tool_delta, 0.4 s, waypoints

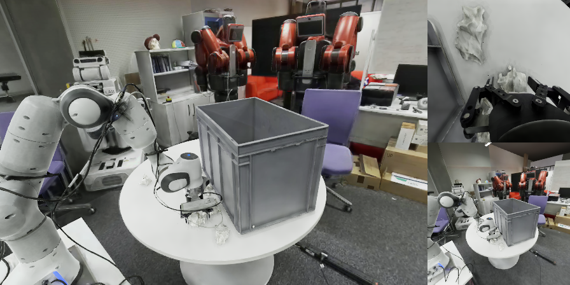R -127 731 744, 1 100 1, -98 1 -22, 86. Camera 742, -3 41 91, 100 7 0

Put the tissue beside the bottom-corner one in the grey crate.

R501503497500500500501
